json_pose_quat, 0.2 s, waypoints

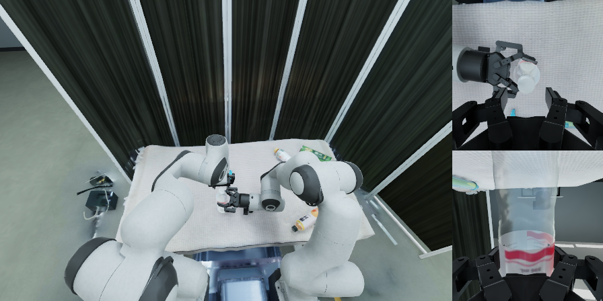R 369 105 138, 10 99 0, -99 10 1, 55. L 370 95 271, 0 0 -100, -5 100 -1, 53. Camera -109 43 1116, 64 3 -77, 2 -100 -2
{"right": {"position": [0.369, 0.105, 0.138], "rotation": [0.524, -0.471, 0.525, 0.477], "gripper": 0.055}, "left": {"position": [0.370, 0.095, 0.271], "rotation": [0.001, -0.023, 1.000, -0.003], "gripper": 0.053}}

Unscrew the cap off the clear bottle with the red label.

{"right": {"position": [0.370, 0.105, 0.128], "rotation": [0.525, -0.472, 0.524, 0.477], "gripper": 0.015}, "left": {"position": [0.369, 0.093, 0.245], "rotation": [-0.001, -0.023, 1.000, 0.002], "gripper": 0.048}}
